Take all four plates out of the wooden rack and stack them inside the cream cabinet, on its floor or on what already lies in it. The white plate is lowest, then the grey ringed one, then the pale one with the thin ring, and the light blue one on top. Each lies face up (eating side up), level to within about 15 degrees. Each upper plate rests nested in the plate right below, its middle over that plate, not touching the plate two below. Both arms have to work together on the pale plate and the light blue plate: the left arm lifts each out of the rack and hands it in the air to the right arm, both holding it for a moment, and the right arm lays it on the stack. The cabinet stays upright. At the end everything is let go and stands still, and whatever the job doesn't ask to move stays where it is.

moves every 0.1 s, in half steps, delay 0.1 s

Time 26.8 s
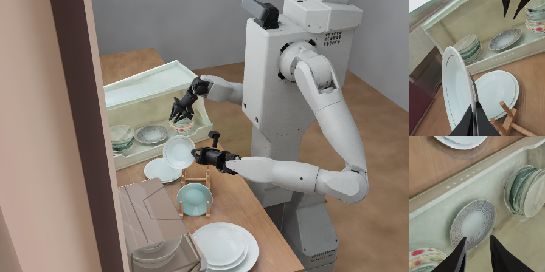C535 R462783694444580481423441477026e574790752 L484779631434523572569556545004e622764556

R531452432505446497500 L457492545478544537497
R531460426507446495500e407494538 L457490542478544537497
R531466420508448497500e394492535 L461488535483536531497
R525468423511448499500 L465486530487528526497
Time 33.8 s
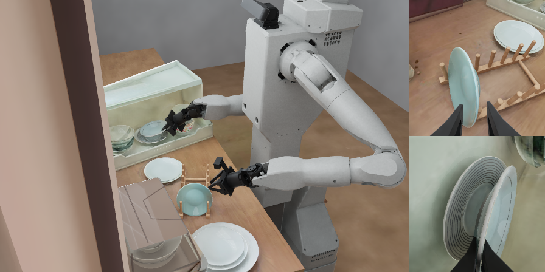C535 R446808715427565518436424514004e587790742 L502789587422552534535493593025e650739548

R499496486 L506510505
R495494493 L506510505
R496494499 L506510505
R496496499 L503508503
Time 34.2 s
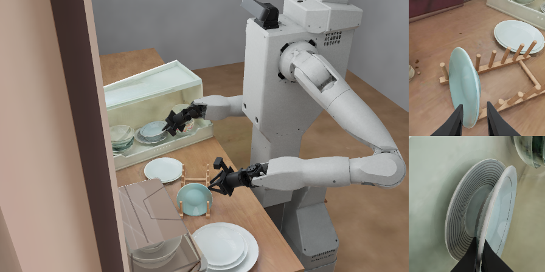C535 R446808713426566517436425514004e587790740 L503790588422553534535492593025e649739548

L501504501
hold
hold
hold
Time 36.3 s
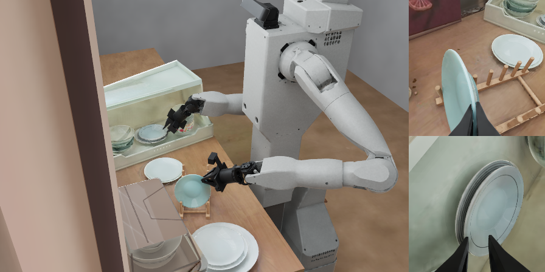C535 R450807712437577514425436517022e584791739 L495784593418545536539496592004e644746549

R526462477501488496500 L486440552488528540497
R529450461501476496500 L475460558485532538497
R521470476501482496500 L474474536487520526497
R521464470503478497500 L465474530486520528497
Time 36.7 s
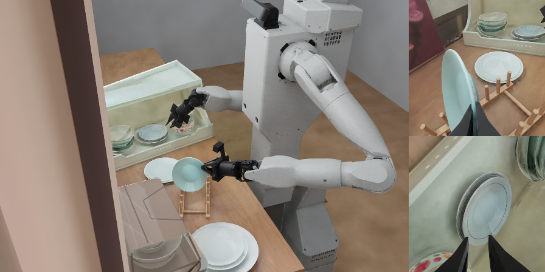C535 R454795706436577506424436508022e583790742 L494778604419530550556515581004e642747549

R519486479501486496500 L473474524490516523497
R527468457503470497500 L473480540489522525497
R521482470501476496500 L475480528491516522497
R527470454503466497500 L467484540485524526497
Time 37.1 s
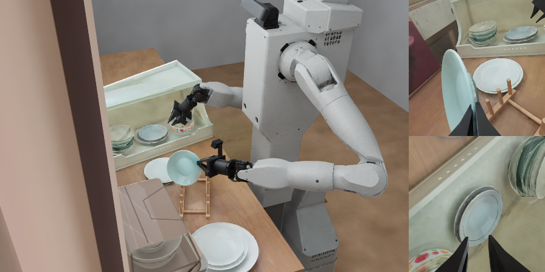C535 R458791701436577499423436497022e582790746 L490778610422524558563528572004e637751549

R518484476503478497500 L472480529490518523497
R528476447504464496506 L464482538485524529497
R519486466504474496506 L473482527490516523497
R524476446504462496500 L466488542486524528497
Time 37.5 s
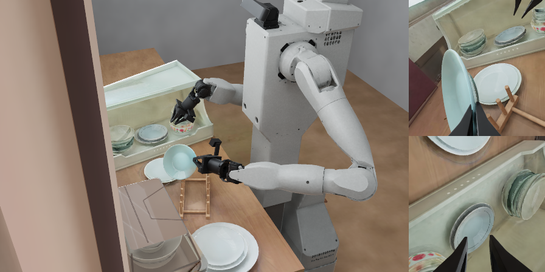C535 R462785692438577487425437480025e578790751 L486779617429521567568544559004e629757551

R527464433510452495500 L461490553481534537497
R535456406512440495500 L454498566474542541497
R521450407511442499500 L448494561477540544497
R519456410513444498500e377500497 L450490560480540544497e404548533
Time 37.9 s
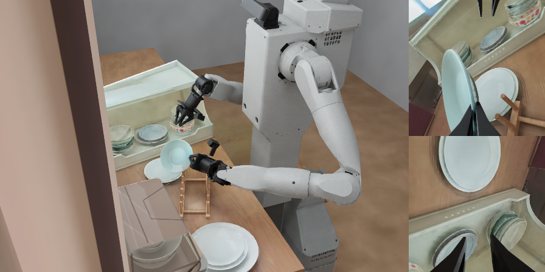C535 R468777676447580470436440452027e565790754 L482783627443520580569564533004e618764554

R515466423511452496500e384496496 L455488548482532535497
R513472434513458498500e391490494 L463488542488526529497
R504482456510472498500 L475484531493518520497
R503490473507484498500 L480486520495512514497
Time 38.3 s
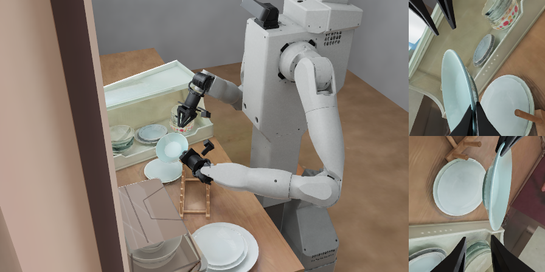C535 R471768659460582459456443430027e545789753 L475785637460521589558581507004e603771559

R499502492505494497500e466492508 L488484508501506508497
R506512500504496496500e481492515 L493484505503502505497
R502512507 L496484502
R498510509 L497484503
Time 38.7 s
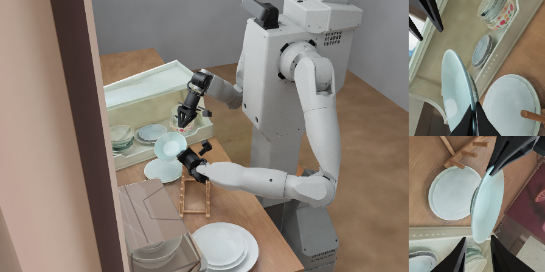C535 R472768658462583459458445428027e539788753 L474785638461522590556583504004e600772560

R502510504 L497484503
R503510503 L497484503
R503508503 L499486501
R501504501 L499490501
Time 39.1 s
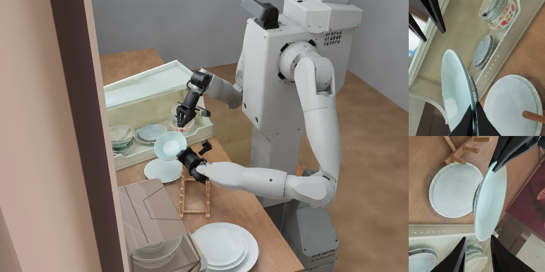C535 R471768659462583460457445428027e539788754 L474785638461521590556583505004e600772560

L499494501
hold
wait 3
R500510494501502499500
R499520489503504497500
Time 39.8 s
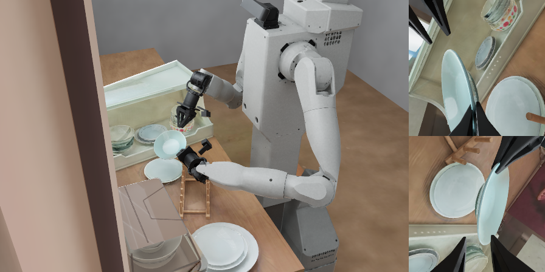C535 R471769659462583460457446428027e539788754 L474784638461520590555583506004e600772560

R493534483e484494512
R488538481e480490520
R481534488
R480522496
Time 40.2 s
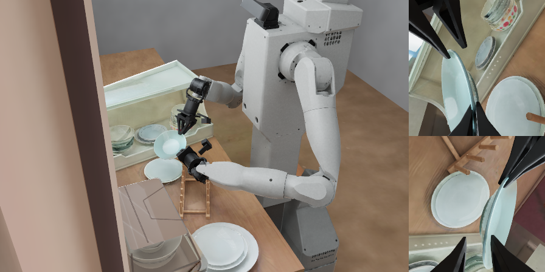C535 R471776656464585462455448427027e538788755 L474784638461520590555583506004e600772560

R491510495500502500474
R498502496500502500474e486494509
R500498500500502500487e488494511
R501500501 L496498496
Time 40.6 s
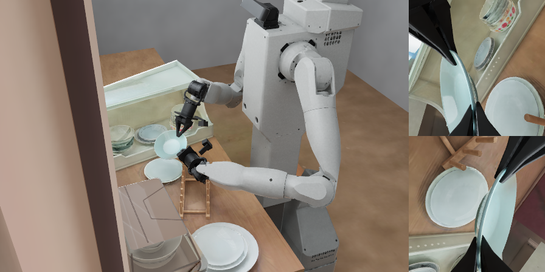C535 R469777654462584462455447428004e537787755 L474784639462520590555583505003e600772560

L497498497
hold
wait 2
L500500497500500500523
L500500497500500500523
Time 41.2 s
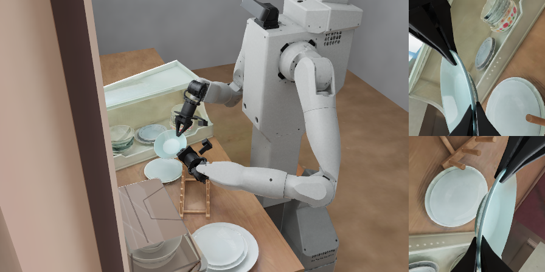C535 R469777654462584462455447428004e535787756 L474783639461519590555583506006e600772560

L504500490499500499518
Re479488521 L512508487e507484480
Re475484526 L520502472e517476472
R496500504 L524496457
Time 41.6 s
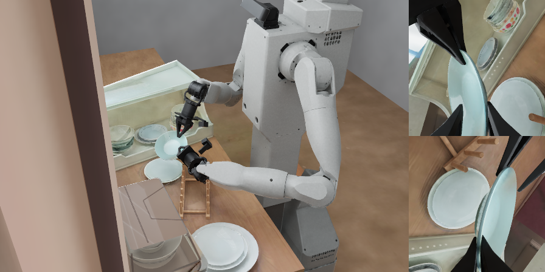C535 R470779654464585462454448428004e535786757 L475782637461518590555583507026e601770558

R491500513499504504497 L535488445
R497506513495508506497 L552492444
R493512532488516511497e528486559 L571500456
R493522550487524512497e547482577 L579504463496502496500
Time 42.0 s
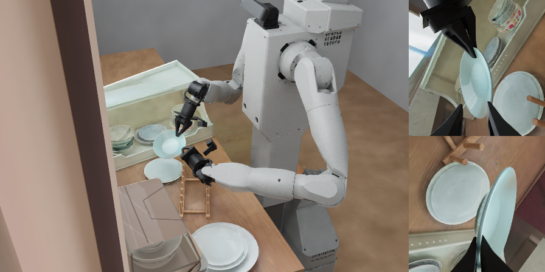C535 R468779657459583462453445431004e536785761 L479775627459517590553585508026e607763551

R490530563488528513497 L572502476496504496500
R495526551489522512497 L547510489497504495500
R500524543486520509497 L541508493
R501518538488518508497 L528506498
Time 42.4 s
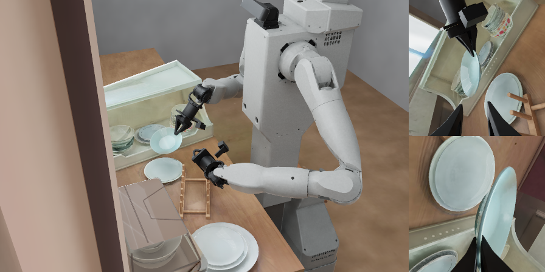C535 R466785668446576464447436444004e548782773 L490774622460518590554584507026e616755544

R485516553488528513497 L528508498
R491514540491522510497 L518518497
R489520552488528511497 L521514497e512480487
R494516537491522508497 L517512499e508482488
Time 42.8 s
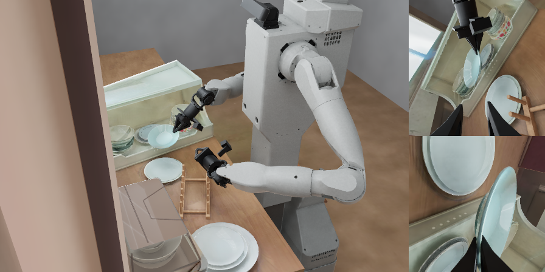C535 R463788678434569470444428459004e561781778 L492772621460517590554584508026e618752543

R481518558489534509497 L514514499
R473524572488544511497 L509516502
R463522587488554511497 L509516505
R468528584492554503497 L509516505
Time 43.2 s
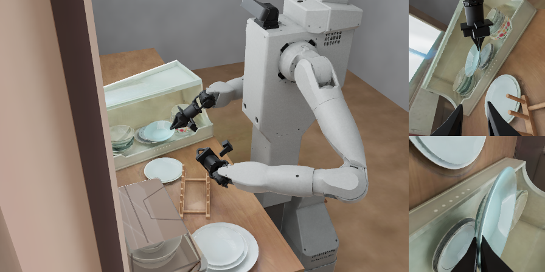C535 R457792694423562487440422481004e572781775 L494772621460518590554584507026e619750542

R468528573490552502497e557530414 L506510502
R459518570490550505497e552536393 L504504501
R460524563490544505497e547534387 L503504500
R465540557492542503497e540528389
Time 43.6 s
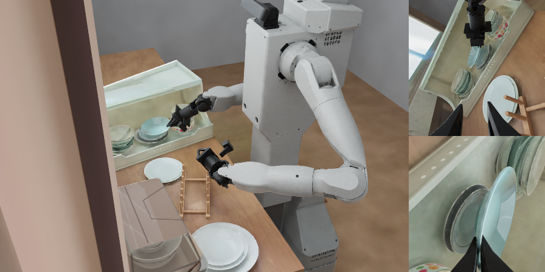C535 R452798707422562507438422502004e582785763 L494773621461518590555584507026e619750542

R470542540495530503497e531522402
R476534521497518503497e521516419
R483518501497506503497
R484504494 Le498490493
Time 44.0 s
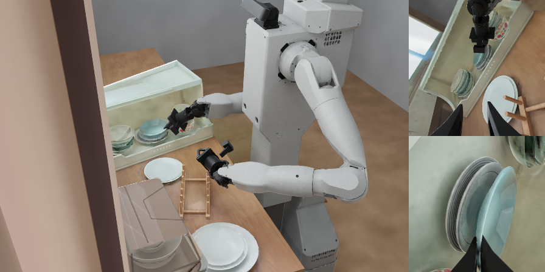C535 R449807713425564517437423512004e588788748 L494773621461518590555583507026e619750542

R486492498499500507497e501504477 Le497490492
R487486499500500506497e503504479
R491484495498502506497 L493492493
R494488486 L496494496
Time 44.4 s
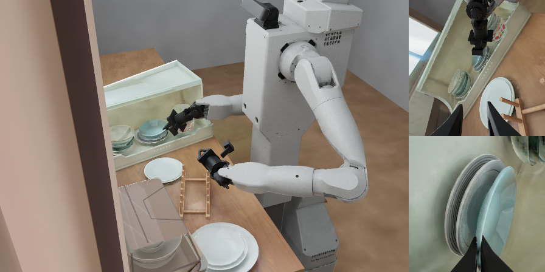C535 R448808714425563517438423512004e589789744 L495774622462518591555583506026e619750541

R491486492
R490484496500500506497
R493488496
R496490499
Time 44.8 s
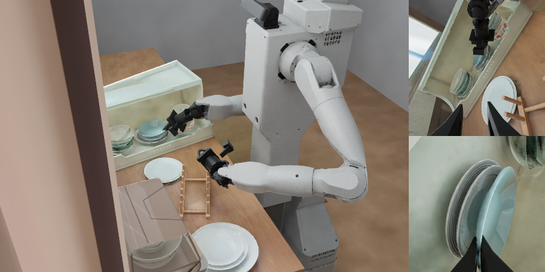C535 R447807713424563517439422513004e589789743 L494773621461518590555583506026e619749541

R499496499
hold
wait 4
R500506500
R499512501497502500497
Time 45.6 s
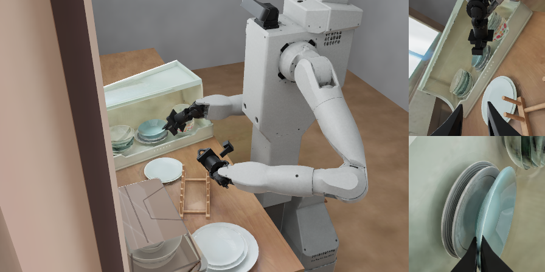C535 R447806713423562517440421513004e589789743 L495773621461518590555583506026e619749541

R499518501496504502497e516500466
R500520500e519500461
R504516498496502499514
R505510494497500497506
